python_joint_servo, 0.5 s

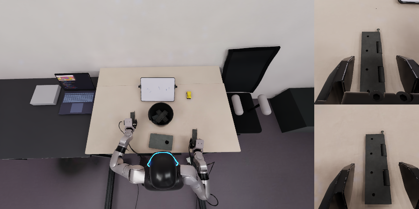R joints 27 -29 -20 -45 50 45 -14, 207 -259 40, 83 -13 -54, -16 -99 0, 55. L joints -26 56 -21 -4 -68 28 23, 374 215 46, 85 -1 -53, -1 -100 2, 54. Camera 48 17 1081, 40 0 -92, -4 -100 -1
right.servo_j([0.474, -0.504, -0.345, -0.793, 0.868, 0.783, -0.251])
right.gripper.move(0.055)
left.servo_j([-0.457, 0.974, -0.368, -0.063, -1.186, 0.484, 0.407])
left.gripper.move(0.054)

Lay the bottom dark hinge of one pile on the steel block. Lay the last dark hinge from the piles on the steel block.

right.servo_j([0.475, -0.505, -0.345, -0.793, 0.868, 0.783, -0.252])
left.servo_j([-0.443, 0.977, -0.373, -0.058, -1.172, 0.473, 0.392])
left.gripper.move(0.055)
